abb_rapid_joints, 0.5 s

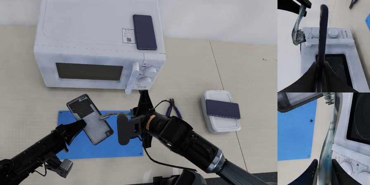R joints 48 60 -47 -18 52 -45, 216 -148 240, 50 20 -84, 84 10 53, 16. L joints -63 84 -12 -12 -60 95, 192 10 215, 60 -79 -13, -7 12 -99, 6. Camera -5 -10 867, 41 -22 -88, -8 -98 21
T_ROB_R: MoveAbsJ [48.0,59.8,-47.4,-18.0,51.9,-44.6], vmax, fine, tool0;
T_ROB_R: g_MoveTo 16.1;
T_ROB_L: MoveAbsJ [-63.3,83.6,-12.4,-12.1,-59.6,95.0], vmax, fine, tool0;
T_ROB_L: g_MoveTo 5.7;

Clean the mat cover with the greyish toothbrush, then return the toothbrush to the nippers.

T_ROB_R: MoveAbsJ [54.2,59.0,-48.8,-22.2,52.4,-39.1], vmax, fine, tool0;
T_ROB_R: g_MoveTo 0.0;
T_ROB_L: g_MoveTo 0.0;
